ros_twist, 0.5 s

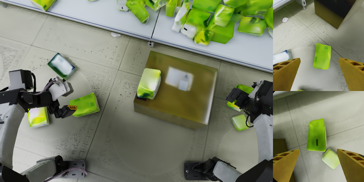R 285 -468 107, 41 -27 -87, -55 -84 0, 94. L 281 263 165, 31 -60 -74, -88 -47 1, 93. Camera 64 -10 891, 32 1 -95, 1 -100 0

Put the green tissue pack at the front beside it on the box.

right_twist: {linear: {x: 0.000, y: 0.000, z: 0.000}, angular: {x: 0.00, y: 0.00, z: 0.00}}
right_gripper: {position: 0.094}
left_twist: {linear: {x: -0.024, y: 0.041, z: -0.072}, angular: {x: -0.06, y: -0.04, z: -0.13}}
left_gripper: {position: 0.094}
